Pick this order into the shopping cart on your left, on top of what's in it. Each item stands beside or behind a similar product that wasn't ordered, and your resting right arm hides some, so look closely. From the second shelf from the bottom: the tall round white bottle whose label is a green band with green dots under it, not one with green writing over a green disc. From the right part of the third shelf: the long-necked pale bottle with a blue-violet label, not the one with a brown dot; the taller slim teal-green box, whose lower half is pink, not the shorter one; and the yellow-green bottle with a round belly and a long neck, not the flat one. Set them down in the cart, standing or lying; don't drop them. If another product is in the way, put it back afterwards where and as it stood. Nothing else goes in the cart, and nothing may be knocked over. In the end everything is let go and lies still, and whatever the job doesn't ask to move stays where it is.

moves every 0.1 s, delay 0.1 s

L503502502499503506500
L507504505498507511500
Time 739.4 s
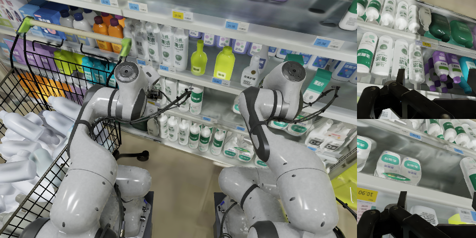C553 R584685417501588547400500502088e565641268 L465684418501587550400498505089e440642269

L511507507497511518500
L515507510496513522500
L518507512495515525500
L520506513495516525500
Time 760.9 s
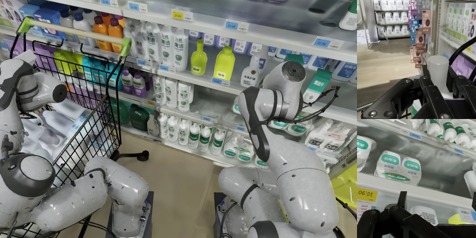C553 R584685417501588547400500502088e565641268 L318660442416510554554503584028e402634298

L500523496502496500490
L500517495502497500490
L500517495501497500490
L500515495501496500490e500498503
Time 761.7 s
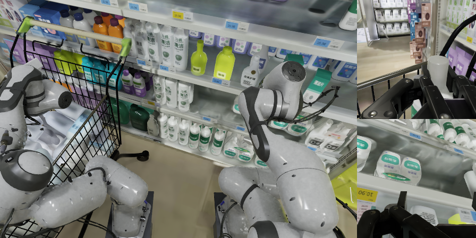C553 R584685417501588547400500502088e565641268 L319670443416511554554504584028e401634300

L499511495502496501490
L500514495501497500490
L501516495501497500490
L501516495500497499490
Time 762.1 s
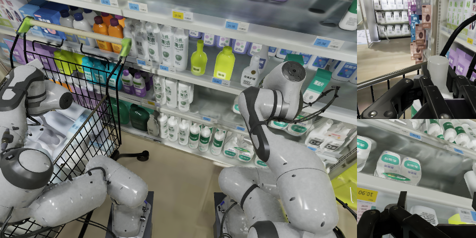C553 R584685417501588547400500502088e565641268 L318670444416509554554504584028e401633301

L501516495500497499490
L501516495500497499490
L501516495500497499490
L501516495500497499540
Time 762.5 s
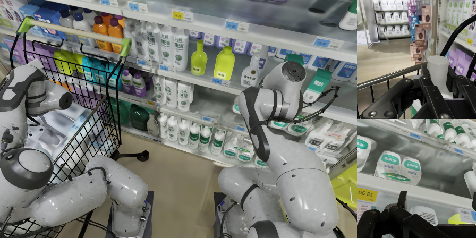C553 R584685417501588547400500502088e565641268 L318670444416509554554504584028e401633301

L501516495500497499540
L501516495500497499540
L504517496500497498536e502497503
L506517497499499498527e503497502
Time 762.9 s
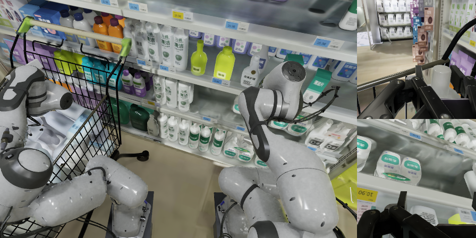C553 R584685417501588547400500502088e565641268 L317669443415507552552503585050e401633301

L508516499498500498518
L511513503498502498509
L514510507499503498500
L513508507499503498500
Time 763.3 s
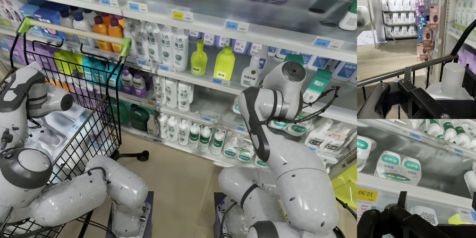C553 R584685417501588547400500502088e565641268 L315672441413508549550503587072e401633301

L513508507499503498500
L513508507499503498500
L513508507499503498500
L513508507499503498500
L513508507499503498500
L513508507499503498500
L513508507499503498500
L513508507499503498500
L513508507499503498500
L513508507499503498500
L514497507499503498500
L515486506499503498500
L520470503499503498500
L525454500499503498500
L530438496499503499500
L532430492500503499500
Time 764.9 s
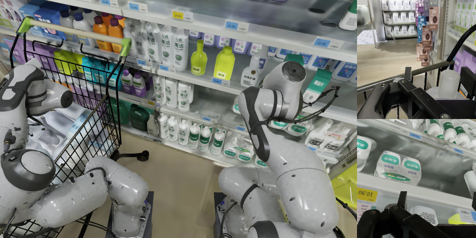C553 R584685417501588547400500502088e565641268 L319665441414508550550503587072e403633299

L530433483500502496500
L529439478500503493500e528504467
L535447474501504489500e526509463
L540453473502505486500
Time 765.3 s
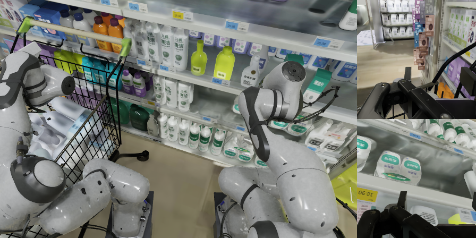C553 R584685417501588547400500502088e565641268 L328647439414510550551502586072e410631294

L545463474504506484500
L549472476504506482500
L551479476504506482500
L553485476504506481516
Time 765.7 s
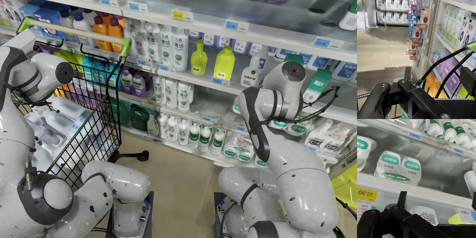C553 R584685417501588547400500502088e565641268 L339637435418522554553490584072e415634286

L553489475505505480516
L554493476505504480513
L554495476505503479500e508522472
L555498477504503479500
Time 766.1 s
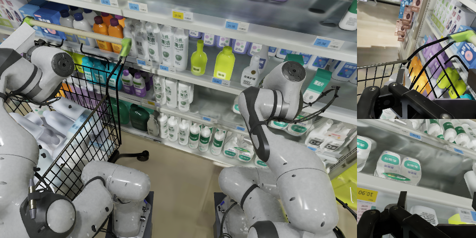C553 R584685417501588547400500502088e565641268 L353634431426534558552474581089e416639280

L555499478504502479500
L555500479504502479500
L556501481505501479500
L557502483506501478500
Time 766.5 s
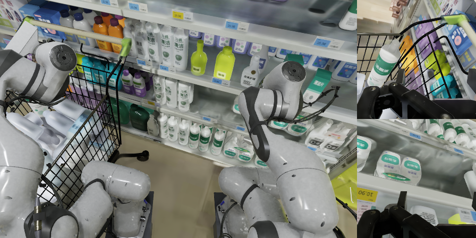C553 R584685417501588547400500502088e565641268 L368635427436547561546461580089e417642275

L557503485506500478500
L558504486506500478500
L558505487506499477500
L558505488506499477500
